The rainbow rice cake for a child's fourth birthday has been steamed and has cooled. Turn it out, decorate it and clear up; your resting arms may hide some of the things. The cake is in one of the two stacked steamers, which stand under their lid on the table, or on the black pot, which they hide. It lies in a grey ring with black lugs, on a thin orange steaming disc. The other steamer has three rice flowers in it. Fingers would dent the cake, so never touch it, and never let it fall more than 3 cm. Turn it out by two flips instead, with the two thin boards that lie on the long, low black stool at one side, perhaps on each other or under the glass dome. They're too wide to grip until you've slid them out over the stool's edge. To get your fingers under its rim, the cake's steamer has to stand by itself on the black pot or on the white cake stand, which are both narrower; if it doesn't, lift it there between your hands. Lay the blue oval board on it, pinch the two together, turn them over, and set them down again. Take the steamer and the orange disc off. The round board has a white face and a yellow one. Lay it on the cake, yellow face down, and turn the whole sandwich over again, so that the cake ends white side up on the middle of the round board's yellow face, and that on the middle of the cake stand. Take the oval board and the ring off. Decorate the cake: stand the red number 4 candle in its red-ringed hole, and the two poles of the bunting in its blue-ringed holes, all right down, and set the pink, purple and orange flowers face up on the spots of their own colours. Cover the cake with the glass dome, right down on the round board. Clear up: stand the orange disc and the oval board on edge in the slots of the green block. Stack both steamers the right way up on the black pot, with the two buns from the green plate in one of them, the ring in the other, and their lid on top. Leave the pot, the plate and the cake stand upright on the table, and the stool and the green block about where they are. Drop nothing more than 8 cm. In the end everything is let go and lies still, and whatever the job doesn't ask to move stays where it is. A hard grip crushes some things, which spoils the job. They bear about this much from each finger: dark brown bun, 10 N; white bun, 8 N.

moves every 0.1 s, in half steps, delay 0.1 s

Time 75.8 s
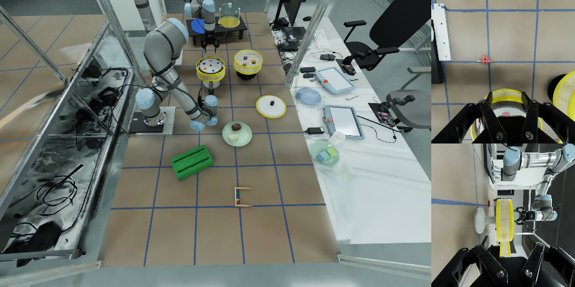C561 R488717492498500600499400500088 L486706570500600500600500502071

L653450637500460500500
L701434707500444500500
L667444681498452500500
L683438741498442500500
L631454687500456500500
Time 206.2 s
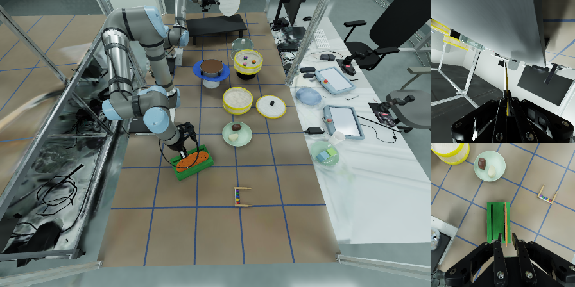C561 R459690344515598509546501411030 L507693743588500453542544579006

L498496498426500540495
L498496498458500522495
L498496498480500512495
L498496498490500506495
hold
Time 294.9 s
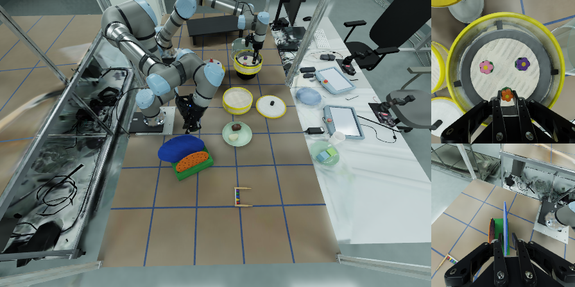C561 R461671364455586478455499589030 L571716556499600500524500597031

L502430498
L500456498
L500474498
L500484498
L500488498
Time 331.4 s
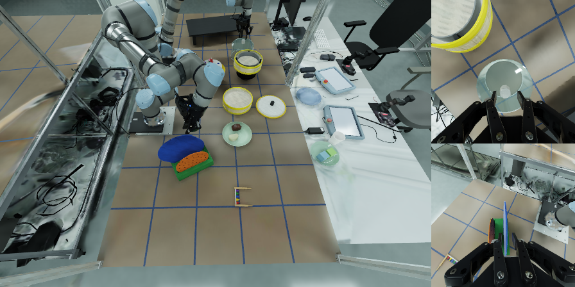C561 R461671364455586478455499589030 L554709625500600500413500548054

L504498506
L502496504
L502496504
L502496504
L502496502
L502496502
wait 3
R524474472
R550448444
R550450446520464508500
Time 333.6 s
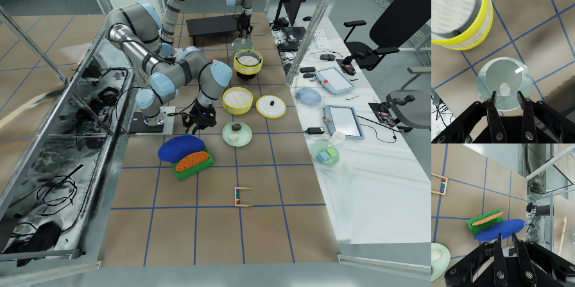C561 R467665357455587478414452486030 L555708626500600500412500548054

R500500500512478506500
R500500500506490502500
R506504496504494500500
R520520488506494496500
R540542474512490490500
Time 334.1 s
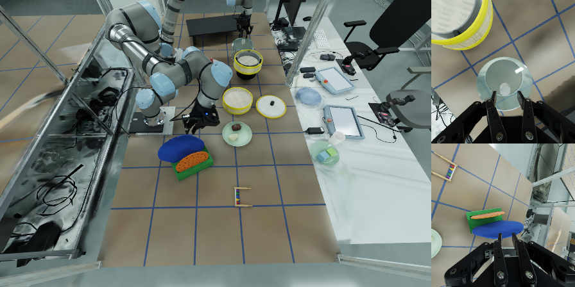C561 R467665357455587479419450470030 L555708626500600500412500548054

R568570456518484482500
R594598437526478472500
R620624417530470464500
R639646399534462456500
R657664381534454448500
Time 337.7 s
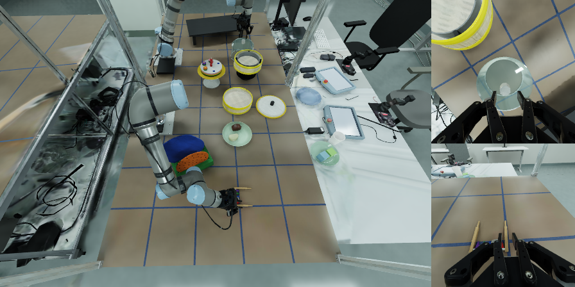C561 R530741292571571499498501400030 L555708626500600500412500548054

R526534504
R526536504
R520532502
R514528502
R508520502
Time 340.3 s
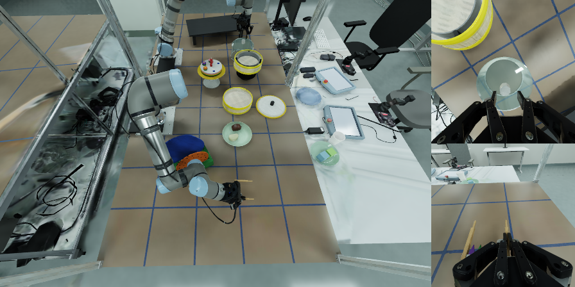C561 R533728299570571499498501400008 L555708626500600500412500548054

R485356600
R485356600
R485356600
R485356600
R486390578
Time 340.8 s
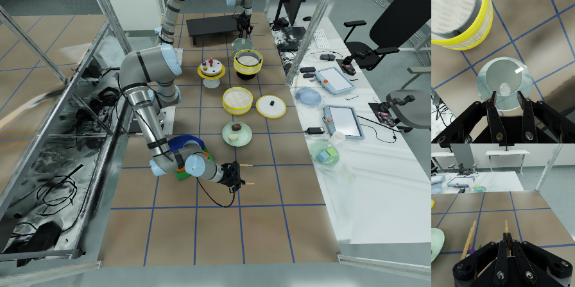C561 R531706313570571499498501400008 L555708626500600500412500548054

R490424554
R494456532
R496478518
R498488510
R498494506
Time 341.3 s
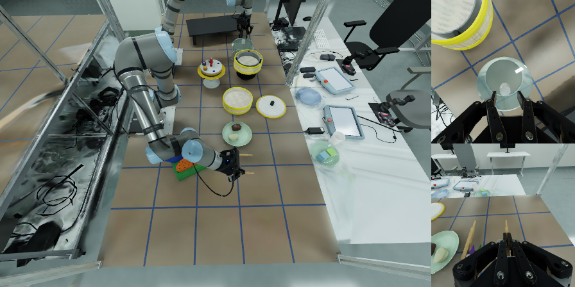C561 R530696321570571499498501400008 L555708626500600500412500548054

R498496504
R500496504
R500496502
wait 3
R506500510502498500493
R526506538508498502493
R552512580520496508493
R585520635534496516493
R611530695548494526493
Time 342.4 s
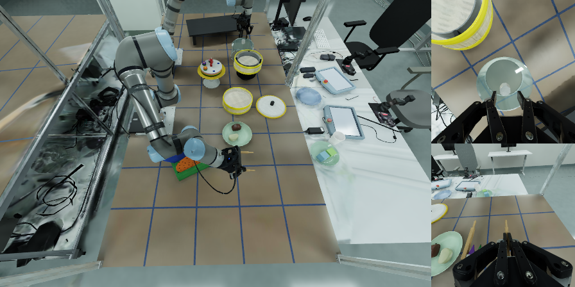C561 R532696326570572502498504400008 L555708626500600500412500548054

R628538759558494536493
R601532717548496532493
R600534763552494542493
R567526698538496532493
R566528758544494546493
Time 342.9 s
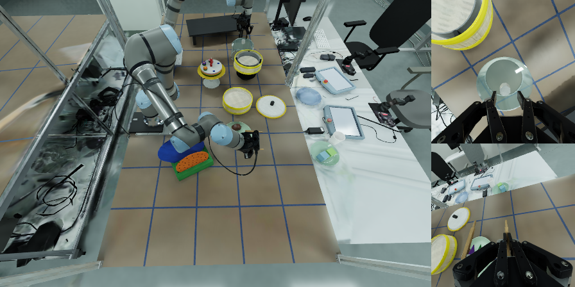C561 R549700358557579523499529404008 L555708626500600500412500548054

R545522700532496536493
R540522772538494552493
R525516712528496540493
R512516784532494558493
R503512720524496546493
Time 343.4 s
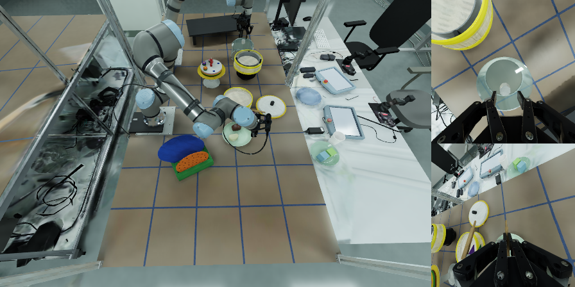C561 R556703394539583541493547412008 L555708626500600500412500548054

R482510790524494564493
R479508724518496550493
R450502788516494566493
R455502722510494552493
R420494778506492568493
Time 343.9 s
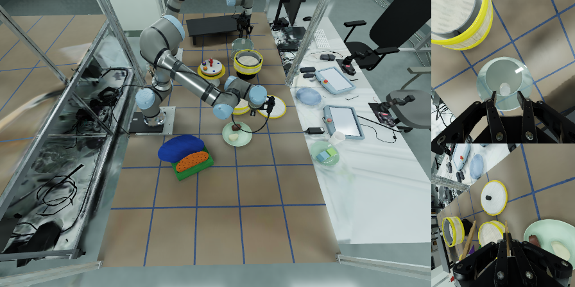C561 R554704433513585551480553418008 L555708626500600500412500548054

R431494710502494552493
R392486759496490568493
R411488695496492552493
R373480733490490564493
R399484675490492548493
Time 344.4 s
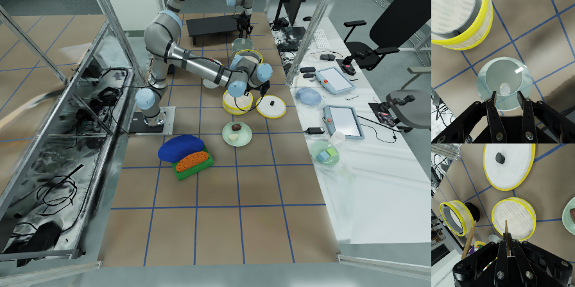C561 R542702469484584552468546417008 L555708626500600500412500548054

R361474705482490558493
R331464715474486564493
R359470673478488552493
R339462673472486554493
R335458657468486550493
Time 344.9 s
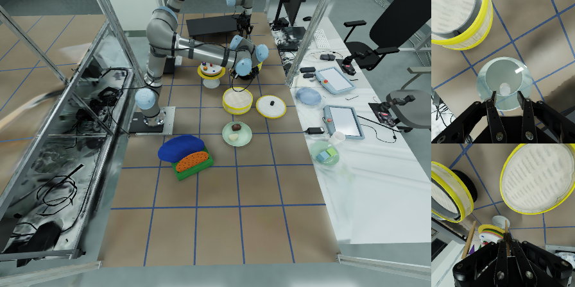C561 R521698499457579544462528412008 L555708626500600500412500548054

R333456645466486548493
R347460623468486542493
R381468589474490532493
R422480556482492520493
R456488532488496512493
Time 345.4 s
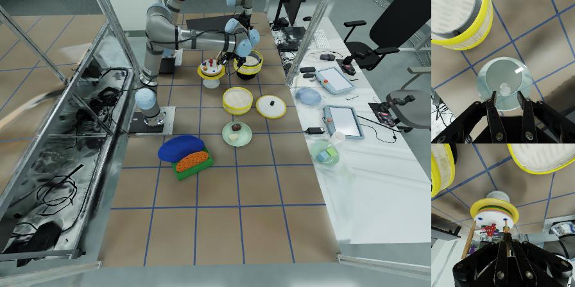C561 R498692520437572528464505407008 L555708626500600500412500548054

R478496516494498506493
R490500508
R496502504
hold
hold
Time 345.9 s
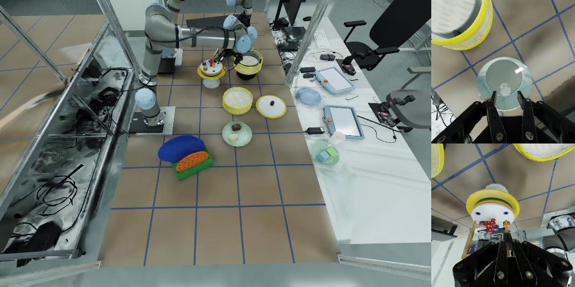C561 R494691522434571525465500406008 L555708626500600500412500548054

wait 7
R500502500
R500506500
R500510498
R498512498
R498512498
R498512498
R498512498
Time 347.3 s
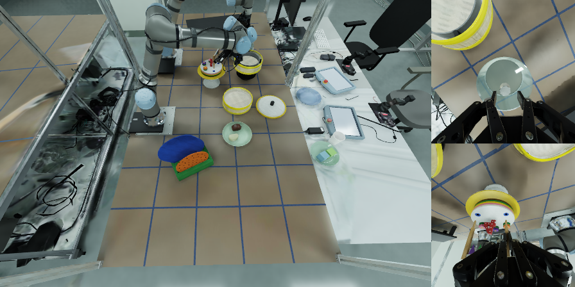C561 R494692523434571525465500406008 L555708626500600500412500548054

R498512498
R498510498
R498510498
R498510498
R498510498
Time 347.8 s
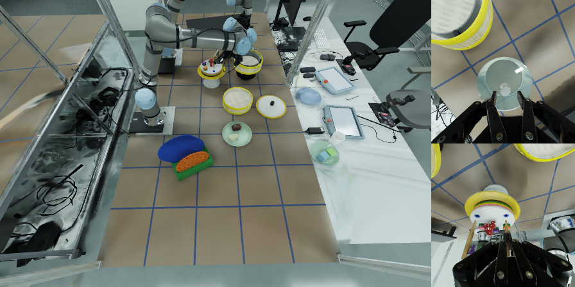C561 R494693523434571525465500406008 L555708626500600500412500548054

R498510498
R498510498
R498510498
R498510498
R500508500
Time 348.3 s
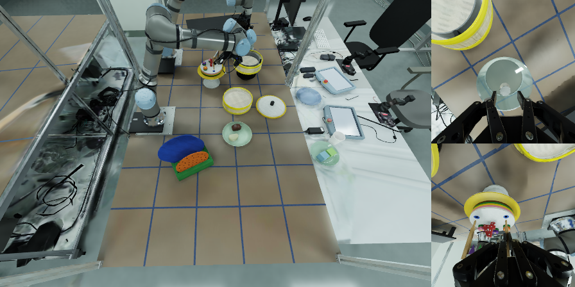C561 R494695522434571525465500406008 L555708626500600500412500548054

R500506500
R500506500
R498504498
hold
hold
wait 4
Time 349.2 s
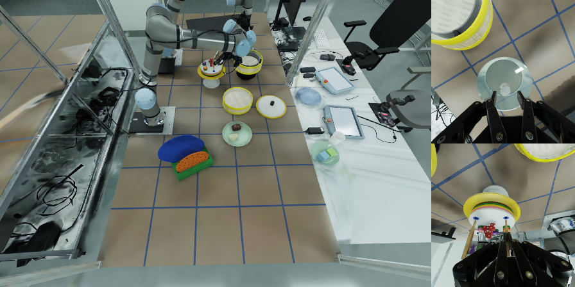C561 R494696522434571525465500406008 L555708626500600500412500548054

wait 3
R502500500
R502502500
R500504502
R500506502
R500508502
R500510500
R500510500
R500510500
R500510500
R500512500
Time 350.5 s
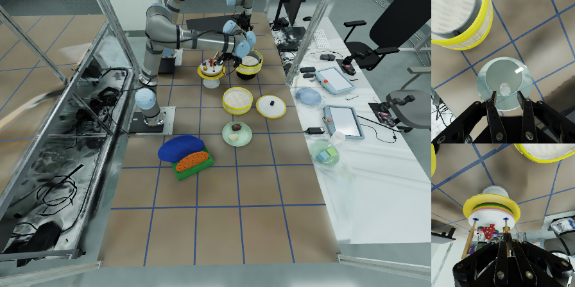C561 R494697522434571525465500406008 L555708626500600500412500548054

R500512500
R500512500
R500512500
R500512502
R500512502
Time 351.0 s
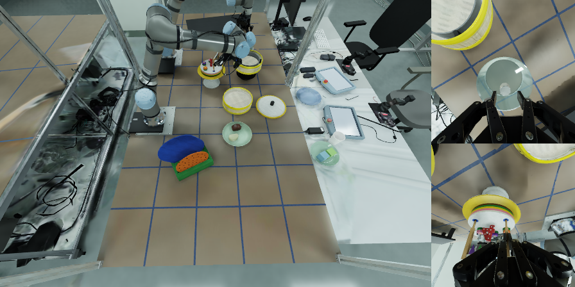C561 R494698522434571525465500406008 L555708626500600500412500548054

R500512502
R500512500
R500512500
R500512500
R500512500
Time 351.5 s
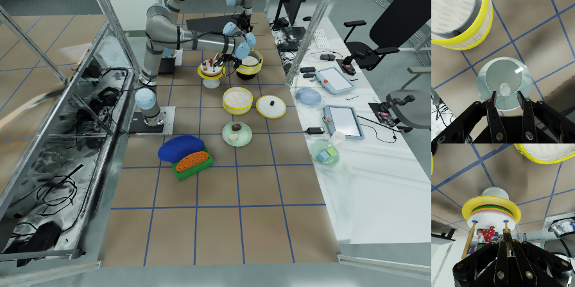C561 R494699522434571525465500406008 L555708626500600500412500548054

R500512500
R500512500
R500512500
R500512502
R500512502
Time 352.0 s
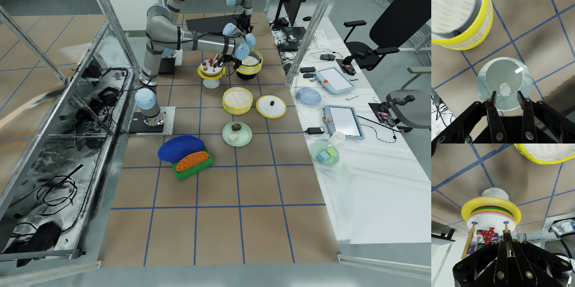C561 R494700522434571525465500406008 L555708626500600500412500548054

R500512502
R500514500
R500512500
R500512500
R500512500
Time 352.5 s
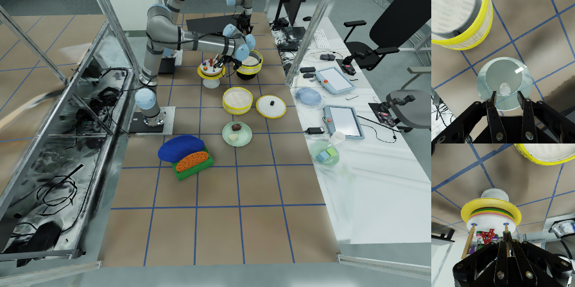C561 R494701522434571525465500406008 L555708626500600500412500548054

R500512500
R500512500
R500512500
R500512500
R500512502
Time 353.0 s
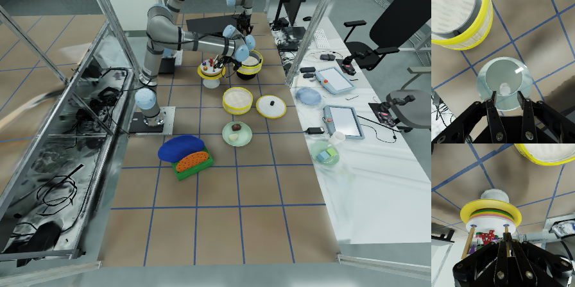C561 R494702522434571525465500406008 L555708626500600500412500548054

R500510502
R500508502
R500506500
R500506500
R498504500
R500504500
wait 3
R500502500500500502524
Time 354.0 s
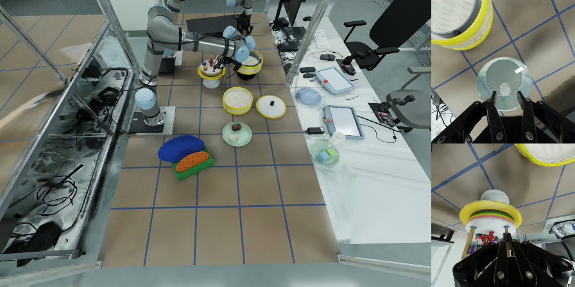C561 R494704522434571525465500406008 L555708626500600500412500548054

R500502500500500502524
R500502500500500502524
R500502502500500500524
R500500502500500500511
hold
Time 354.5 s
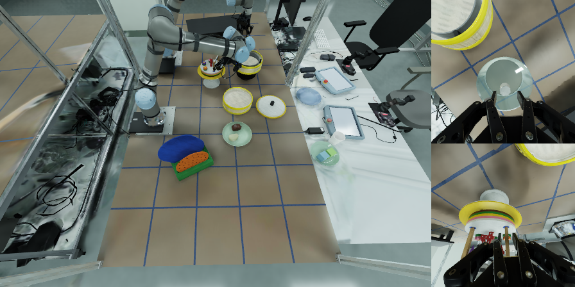C561 R494704522433570525465500406032 L555708626500600500412500548054

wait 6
R526468490
R550436480
R548438480
R538450482
R524470488
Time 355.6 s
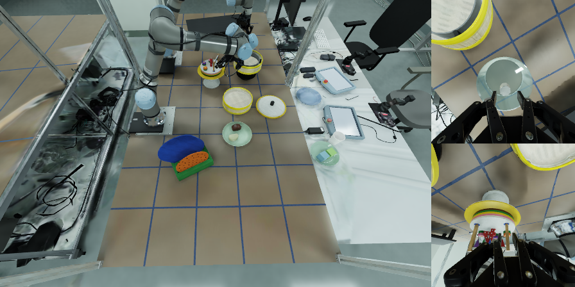C561 R498699521433570525465500406032 L555708626500600500412500548054

R512484492
R504494496
hold
R498504500
R498506500
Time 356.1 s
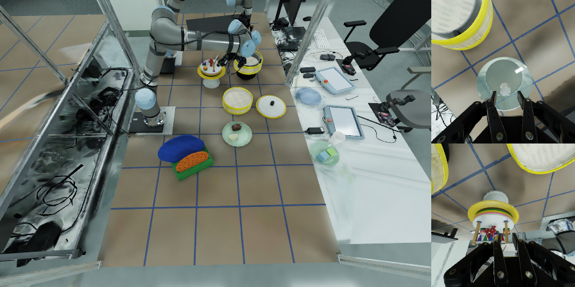C561 R500695520433570525465500406032 L555708626500600500412500548054

R496506500
R496506500
R496506500
R496506500
R496506500
R496506500
R496506500
R496504500
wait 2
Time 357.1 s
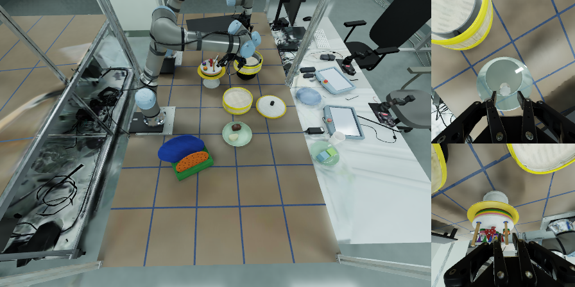C561 R500696520433570525465500406032 L555708626500600500412500548054

hold
R500496500
R502496500
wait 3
R506502494500500498500
R518514478502498492500
R538534452506496484500
R562556418508494474500
R583578381510490464500
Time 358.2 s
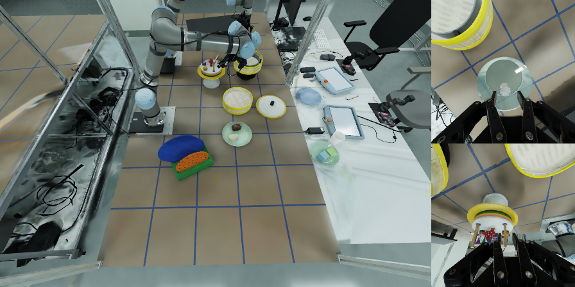C561 R502697518435572525466502406032 L555708626500600500412500548054

R599594345512486454500
R611606311510484446500
R615612283506480440500
R587588325504484452500
R583586307498482450500
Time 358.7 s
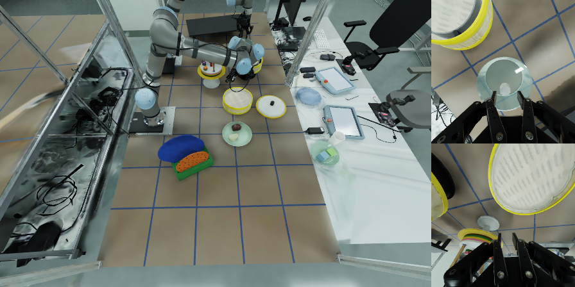C561 R517711494453584525475514404032 L555708626500600500412500548054

R575584292494482450500
R573586264488480446500
R553566308490484458500
R545562298486484458500
R533556294482484458500
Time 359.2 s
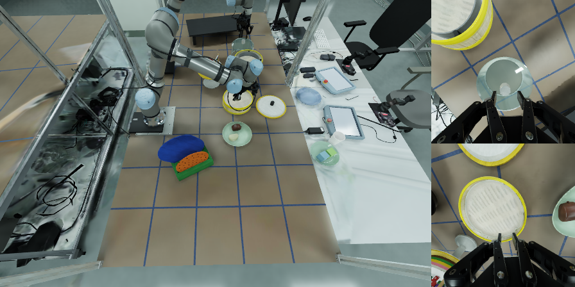C561 R529724464474595519488516402032 L555708626500600500412500548054

R523552284478484458500
R513546286476484460500
R503536304474486466500
R495528336478488474500
R491518378482492482500
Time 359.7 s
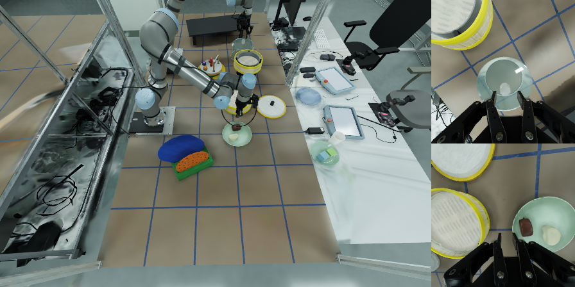C561 R532731433494600507499507400032 L555708626500600500412500548054

R492512422488494488500
R494506456492496494500
R496504478
R498502490
R498502494
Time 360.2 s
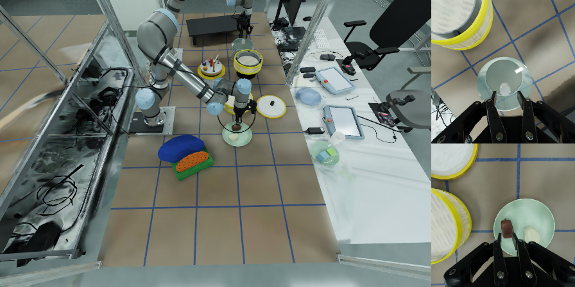C561 R532733421500600500502500400032 L555708626500600500412500548054

R498502498
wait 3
L502512500
L502524500
L504536498
L504546498
L504550498
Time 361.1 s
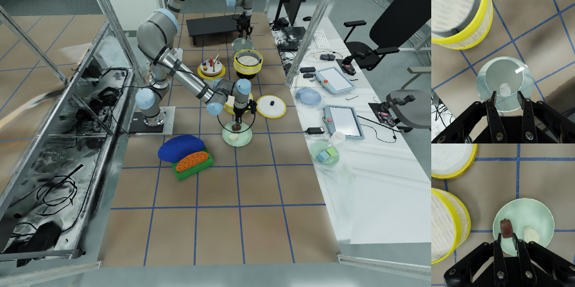C561 R531733421500600500502500400032 L555710626500600500412500548054

L504552496
L504552496
L504540496
L502528498
L502518498
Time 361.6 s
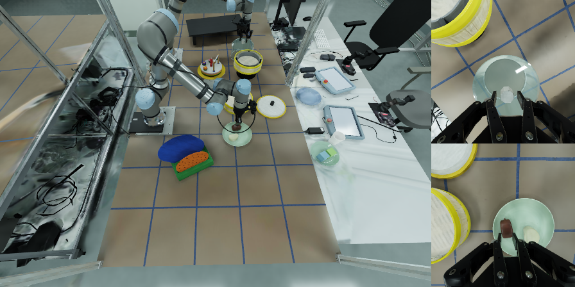C561 R531733420500600500502500400032 L556717626500600500412500548054

L500510498500500500460
L500506498500500500460
L500504498500500500460
hold
L500504498500500500462
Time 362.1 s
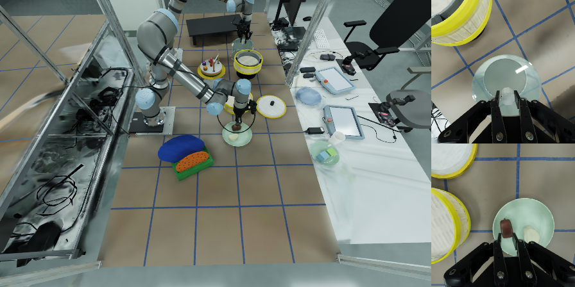C561 R531733420500600500502500400032 L556718626500600500412500548035

L500504498500500500469
L500502498500500500469
L498502500500500500469
L498502500
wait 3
L498472500
L498442500
L498398500
L502356500
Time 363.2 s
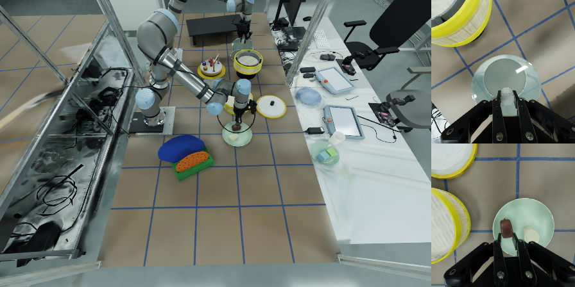C561 R531733420500600500502500400032 L556717626500600500412500548032

L502330500
L502316500
L500354500
L500350500
L500346500
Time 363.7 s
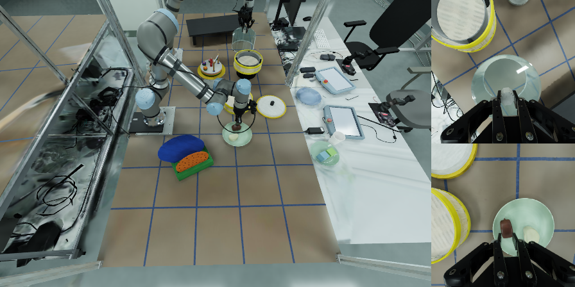C561 R531733420500600500502500400032 L556694626500600500412500548032

L500330500
L500316500
L498354500
L498350500
L498346500
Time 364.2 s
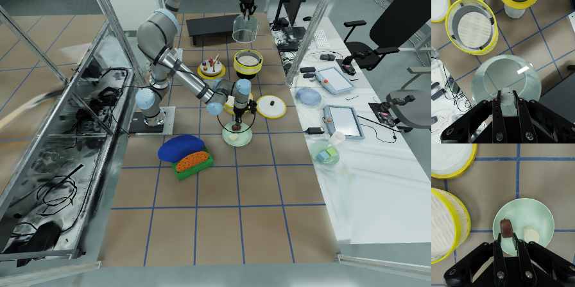C561 R531733420500600500502500400032 L556671625500600500412500548032

L498378500
L498414500
L498450500
L498472500
L500486500
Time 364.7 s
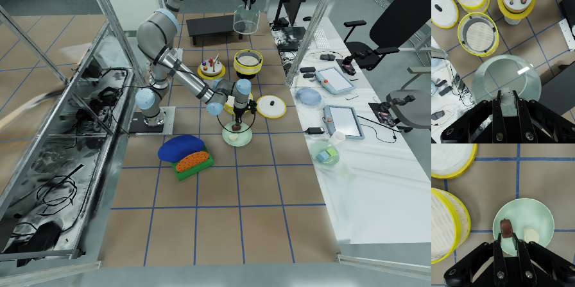C561 R531733420500600500502500400031 L556655625500600500412500548032

L500492502
hold
hold
hold
L494500474500508500490
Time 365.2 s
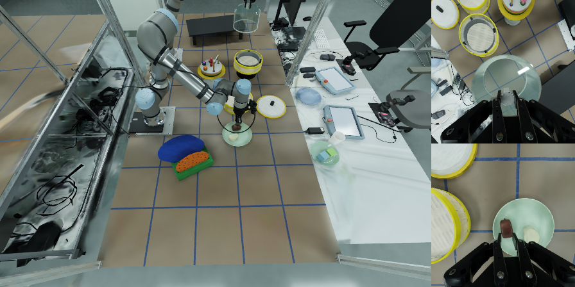C561 R531733420500600500502500400031 L556654625500600500412500548032

L469498404500524500490
L429496304500550500490
L370494201500578500490
L380494239500568500490
L405496305500552500490
L361500275500564500490
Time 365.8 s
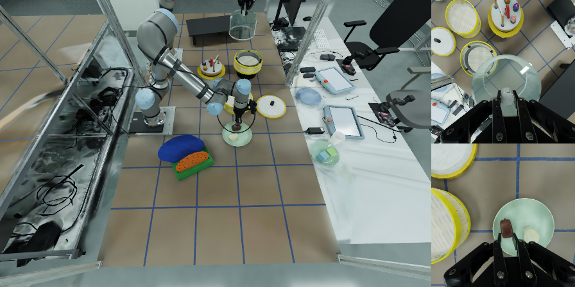C561 R531733420500600500502500400031 L545653597500600500427500568032

L389500331500550500490
L319506269500574500490
L351504321500558500490
L293512287500576500490
L337510343500558500490
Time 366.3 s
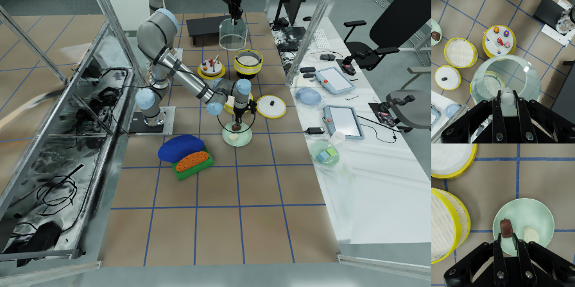C561 R531733420500600500502500400031 L525653567499600500452499588032

L297516331500568500490
L289518347498568500490
L331516383498554500490
L359514411498544498490
L410510447500528498490
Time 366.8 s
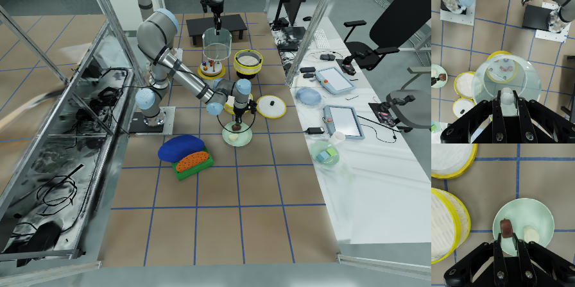C561 R531733420500600500502500400031 L497656543499600500483500599032

L444506468500518498490
L470504484500510500490
L484502492
L492500496
L494500498
